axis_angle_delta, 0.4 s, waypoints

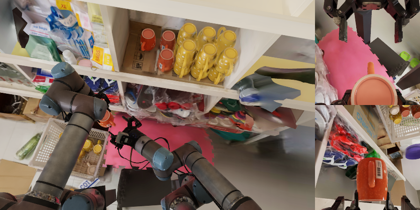R 332 87 -4, 65 61 -45, -68 73 0, 87. L 392 147 -29, -34 -32 -88, -68 73 0, 66. Camera 71 -15 937, 33 -10 -94, -14 -99 6

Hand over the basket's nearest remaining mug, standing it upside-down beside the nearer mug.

right position: 5.8 5.9 -4.7; gripper: 8.7
left position: -0.1 0.0 0.1; gripper: 2.6
